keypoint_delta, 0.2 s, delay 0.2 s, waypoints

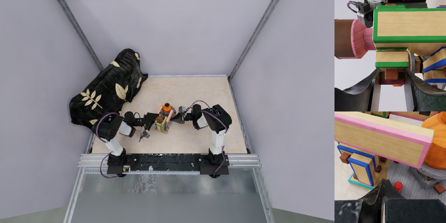R 14 903 423, -100 7 -1, -1 -1 100, 2. L -85 835 416, 100 0 3, 0 100 0, 31. Camera 979, -2 88 48, 100 2 0

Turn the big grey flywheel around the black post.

R506501518499503520505504529 L501500500500468500500530500
